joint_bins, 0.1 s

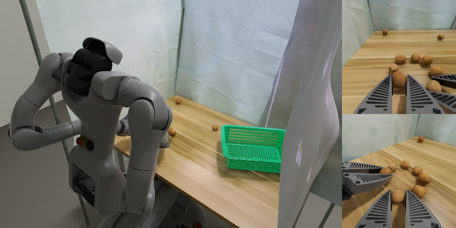R joints -100 -10 -32 -137 -25 -54 26, 344 86 24, 53 54 -66, 71 -70 -1, 37. L joints 124 8 11 -141 -4 31 13, 362 168 27, 82 -3 -58, -4 -100 0, 35. Camera -465 -681 951, 63 53 -56, 64 -77 0

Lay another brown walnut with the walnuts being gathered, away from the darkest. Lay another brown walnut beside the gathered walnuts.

128 128 128 129 128 129 128 51 128 128 128 129 128 127 128 50
